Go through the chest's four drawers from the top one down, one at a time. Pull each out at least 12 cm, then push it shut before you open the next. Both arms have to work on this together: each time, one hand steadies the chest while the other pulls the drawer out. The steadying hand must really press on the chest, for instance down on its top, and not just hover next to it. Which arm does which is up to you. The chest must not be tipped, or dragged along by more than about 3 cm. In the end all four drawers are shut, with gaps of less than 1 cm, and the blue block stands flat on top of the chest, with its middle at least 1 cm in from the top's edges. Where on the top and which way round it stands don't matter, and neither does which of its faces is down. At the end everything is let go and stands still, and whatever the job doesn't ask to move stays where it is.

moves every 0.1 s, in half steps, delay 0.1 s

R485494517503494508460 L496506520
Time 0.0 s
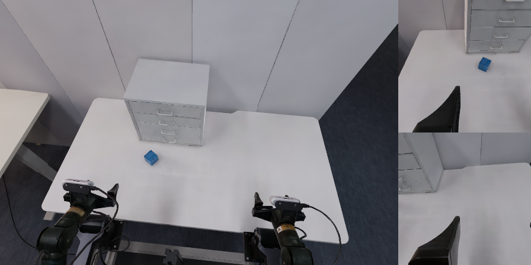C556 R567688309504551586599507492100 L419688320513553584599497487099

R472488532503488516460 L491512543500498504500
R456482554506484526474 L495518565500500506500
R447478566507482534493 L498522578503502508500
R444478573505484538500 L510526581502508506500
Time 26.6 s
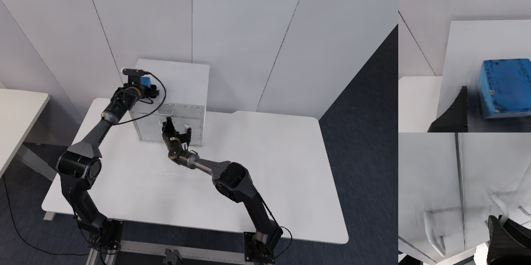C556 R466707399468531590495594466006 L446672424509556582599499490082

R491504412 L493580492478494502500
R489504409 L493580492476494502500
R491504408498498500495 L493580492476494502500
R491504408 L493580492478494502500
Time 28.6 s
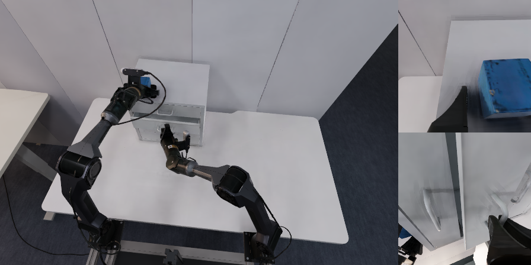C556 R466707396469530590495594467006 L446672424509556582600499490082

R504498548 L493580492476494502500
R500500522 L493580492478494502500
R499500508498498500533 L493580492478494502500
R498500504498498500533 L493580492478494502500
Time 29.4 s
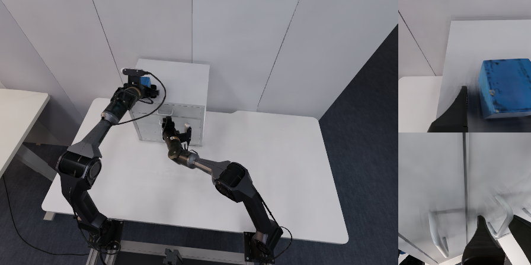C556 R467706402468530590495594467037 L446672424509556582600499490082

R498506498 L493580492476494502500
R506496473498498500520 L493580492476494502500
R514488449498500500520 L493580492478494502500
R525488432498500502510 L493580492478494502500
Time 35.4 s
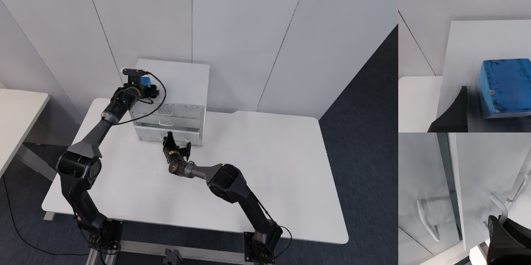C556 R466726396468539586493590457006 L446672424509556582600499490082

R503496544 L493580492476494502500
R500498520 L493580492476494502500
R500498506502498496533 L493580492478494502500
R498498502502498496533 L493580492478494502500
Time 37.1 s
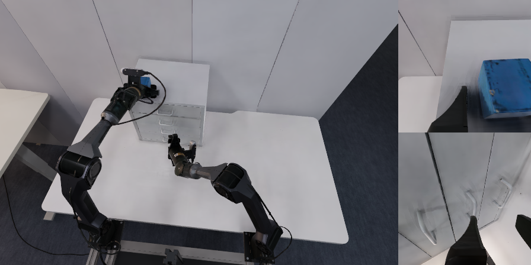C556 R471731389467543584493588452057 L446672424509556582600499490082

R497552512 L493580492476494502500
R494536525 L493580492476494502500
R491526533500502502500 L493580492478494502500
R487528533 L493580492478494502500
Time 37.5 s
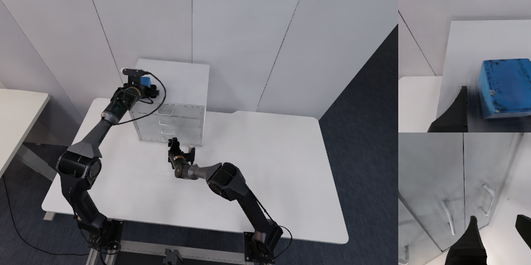C556 R470740392467545583493587451057 L446672424509556582600499490082

R490522521 L493580492478494502500
R491516519498498500484 L493580492478494502500
R489512519500498498484 L493580492478494502500
R489508519500498498492 L493580492478494502500
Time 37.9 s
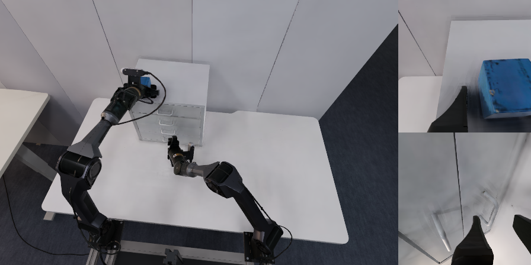C556 R469743397468545583492586450042 L446672424509556582600499490082

R491508517 L493580492476494502500
R495510514 L493580492476494502500
R495510514 L493580492478494502500
R497510514 L493580492478494502500
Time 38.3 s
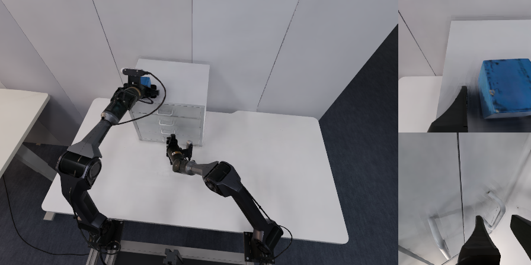C556 R467744399467545583494586450042 L446672424509556582600499490082

R497508512 L493580492478494502500
R499506508500500500460 L493580492478494502500
R500504504500500500460 L493580492478494502500
R500502500500500500474 L493580492478494502500
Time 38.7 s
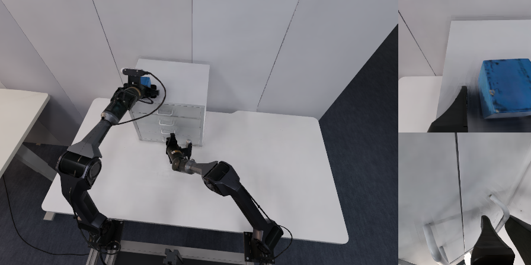C556 R467746401467546583494586450006 L446672424509556582600499490082

R500500500500500500494 L493580492476494502500
R500498500500500498495 L493580492476494502500
R500498500502500498495 L493580492478494502500
L493580492478494502500
L493580492478494502500
L493580492478494502500
L493580492478494502500
L493580492478494502500
L493580492478494502500
L493580492476494502500
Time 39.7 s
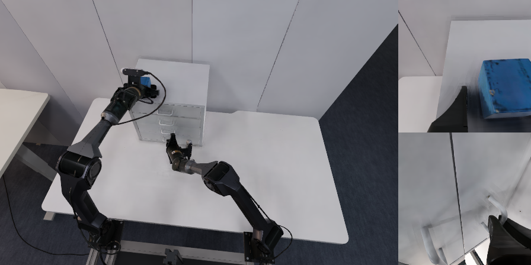C556 R467746401467546583493586449006 L446672424509556582600499490082

L493580492476494502500
L493580492478494502500
R498502474 L493580492478494502500
R494504448 L493580492478494502500
R492506422 L493580492478494502500
R491506408 L493580492478494502500
R490506404498498500495 L493580492478494502500
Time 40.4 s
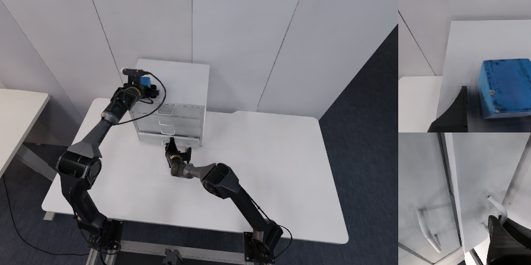C556 R466746392468545584493587451006 L446672424509556582600499490082

R490506402 L493580492476494502500
R490506402 L493580492476494502500
R490506400 L493580492478494502500
R490506400 L493580492478494502500
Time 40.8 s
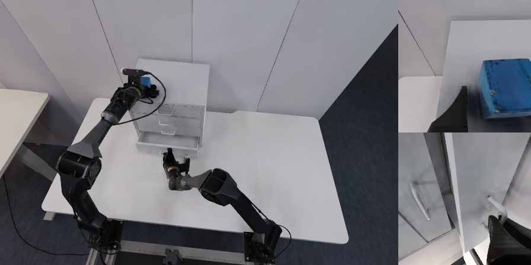C556 R464746378468544584493587451006 L446672424509556582600499490082

R490506400496498500495 L493580492478494502500
R494506422 L493580492478494502500
R495504442 L493580492478494502500
R502504496 L493580492478494502500
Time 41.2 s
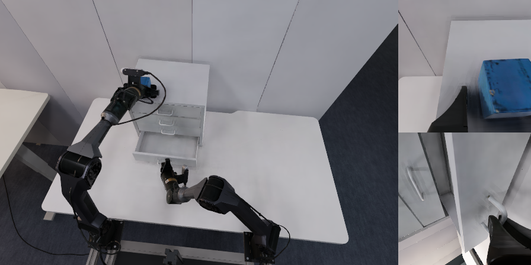C556 R463746366468544584493587451006 L446672424509556582600499490082

R507502540 L493580492476494502500
R511502567 L493580492476494502500
R511500585 L493580492478494502500
R511500591 L493580492478494502500
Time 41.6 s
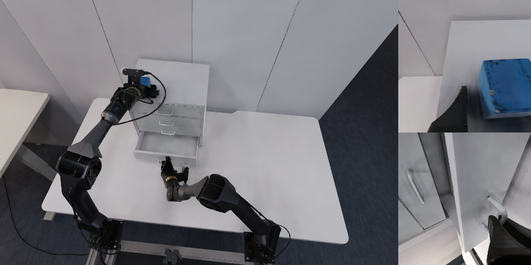C556 R464746373468545583493586450006 L446672424509556582600499490082

R511500591 L493580492478494502500
R511500591 L493580492478494502500
R511498589 L493580492478494502500
R511498589 L493580492478494502500
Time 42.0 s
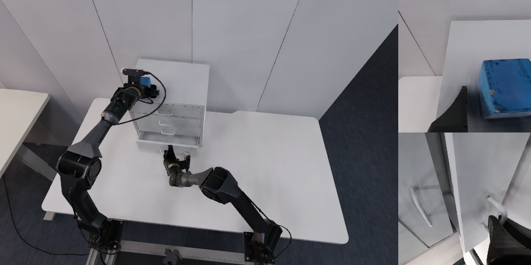C556 R465746388468545583492586450006 L446672424509556582600499490082

R508500582 L493580492476494502500
R508498576500498500495 L493580492476494502500
R504500546 L493552492484494501500
R500500520 L493526492490494501500
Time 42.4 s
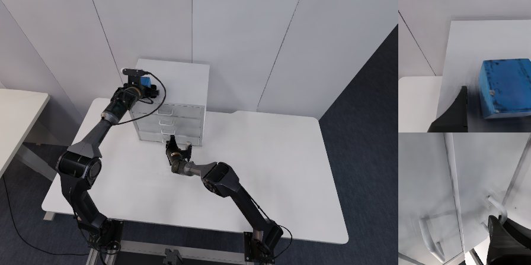C556 R467746401468545583493586450006 L446672424509556582600499490082

R500502506498498500533 L494502494494494500500
R500500504498498500533 L494480494498494500500
R508490479498500502540 L494454496498496500517
R516482453494500506524 L498430498500498500517
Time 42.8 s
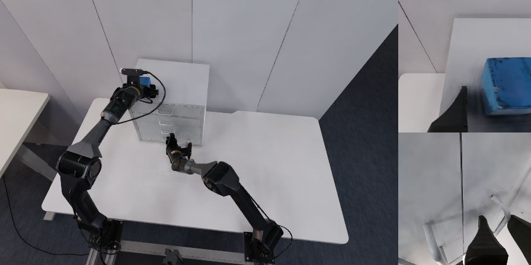C556 R467746401468545583496587451046 L445671423505559580600499494090

R523468436494502506511 L502412494502500500509
R521456430497502510500 L503408488
R519448434499502510540 L502418474
R519448438497502510540 L503430462
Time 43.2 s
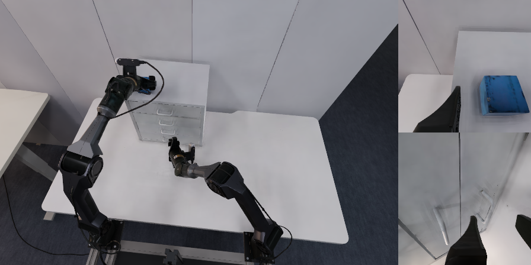C556 R472740391468546583498587450072 L444658422505559580600499495099

R515458457497504510526 L505450461
R508470471497504510507 L503456464506504500500
R507482483497506510500 L502460472508502499500
R507488485495506508500 L502466476506502500500
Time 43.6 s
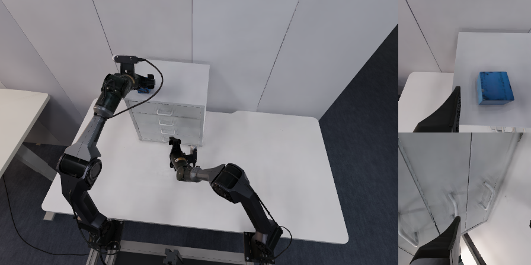C556 R473734386467545583498587451098 L444654417505560580600499494099

R507488485495504508500 L502470478506502500500
R507488485495504508500 L502472476
R507490487495504508500 L500472478506502500500
R503494490495504508500 L501474484506502500500
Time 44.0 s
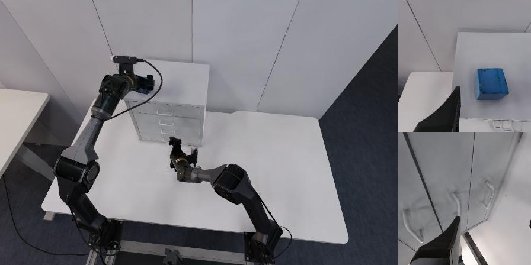C556 R474732384467545583498587451098 L445653415506560579600499494099

R503498492495504508500 L501476488506502500500
R501500492495504508500 L501478492
R501500492495504508500 L501478492
R501500492495504508500 L501478492506500502500
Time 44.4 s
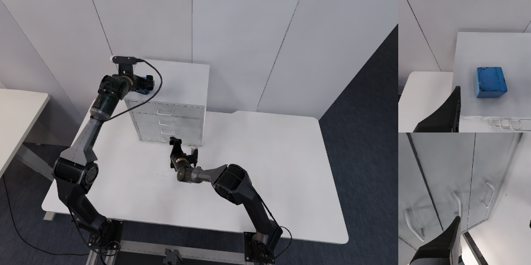C556 R474732384467545583497587451098 L444653414506560580600499494099

R502500494496504506500 L501478492506500502500
R502500496496502504500 L502482494
L498488498
L498494500
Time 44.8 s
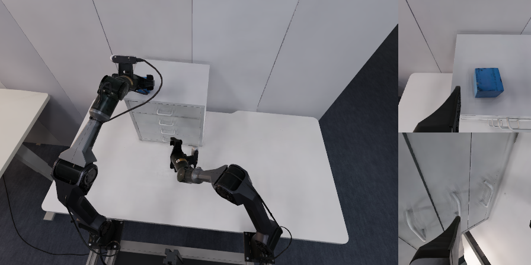C556 R474732383468546583494586450098 L445650413506559581600499493099

L498496500
hold
hold
hold
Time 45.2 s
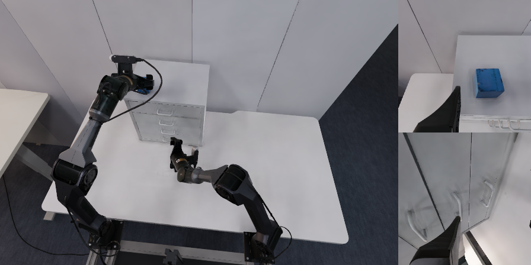C556 R474732383467546583494586450098 L445650413506559581600500493099

hold
hold
hold
hold
hold
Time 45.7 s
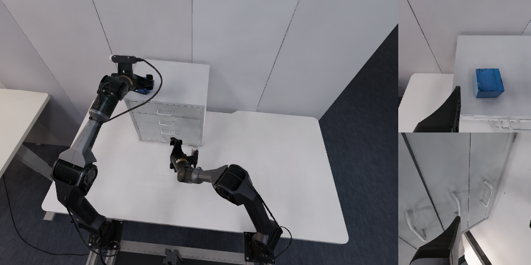C556 R474732383467546583494586450098 L445650413506559581600500493099

hold
hold
hold
hold
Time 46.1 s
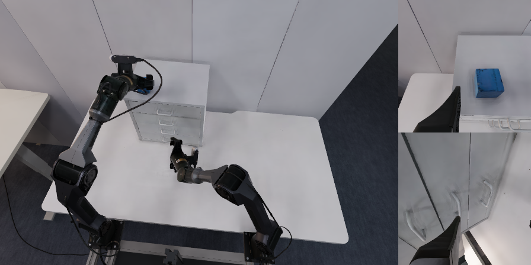C556 R474732383467546583494586450098 L445650413506559581600500493099

hold
hold
hold
hold
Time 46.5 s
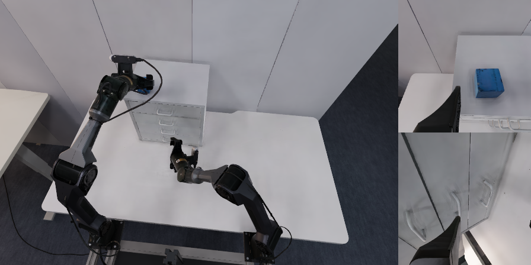C556 R474732383467546583494586450098 L445650413506559581600500493099

done
